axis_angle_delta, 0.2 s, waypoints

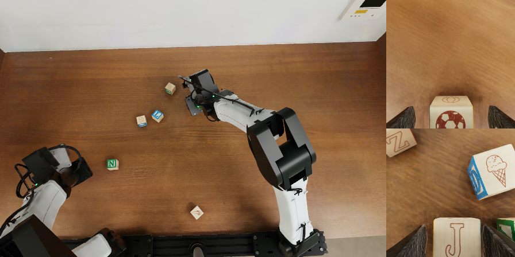R 490 6 23, 50 26 -82, 45 -89 0, 45. L 235 406 26, 38 21 -90, 49 -87 0, 63. Camera 69 30 787, 37 -2 -93, -3 -100 1

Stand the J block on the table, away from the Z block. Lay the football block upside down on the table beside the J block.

right position: 0.2 0.0 -0.6; rotation: -0.52 0.83 -0.17 0.2; gripper: 4.5
left position: 0.1 -0.2 -0.4; rotation: 0.31 0.91 -0.25 0.7; gripper: 6.2
